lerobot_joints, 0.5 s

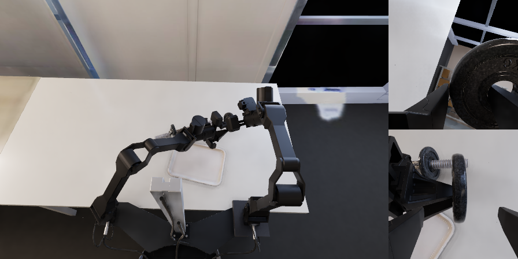R joints 0 87 78 -55 -19 -15, 359 -245 230, 41 33 -85, 37 -91 -18, 69. L joints -49 131 86 32 17 -102, 378 -210 146, 39 -90 -22, 33 -9 94, 32. Camera -125 -49 985, 50 -1 -86, 2 -100 2
{"right_j1.pos": 0.4, "right_j2.pos": 87.4, "right_j3.pos": 78.3, "right_j4.pos": -55.1, "right_j5.pos": -19.4, "right_j6.pos": -15.0, "right_grip.pos": 81, "left_j1.pos": -49.0, "left_j2.pos": 131.4, "left_j3.pos": 85.7, "left_j4.pos": 32.3, "left_j5.pos": 17.2, "left_j6.pos": -101.7, "left_grip.pos": 38}

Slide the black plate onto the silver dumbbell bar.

{"right_j1.pos": 1.3, "right_j2.pos": 89.3, "right_j3.pos": 77.5, "right_j4.pos": -52.5, "right_j5.pos": -19.6, "right_j6.pos": -15.5, "right_grip.pos": 58, "left_j1.pos": -49.0, "left_j2.pos": 131.4, "left_j3.pos": 85.7, "left_j4.pos": 32.3, "left_j5.pos": 17.2, "left_j6.pos": -101.7, "left_grip.pos": 0}
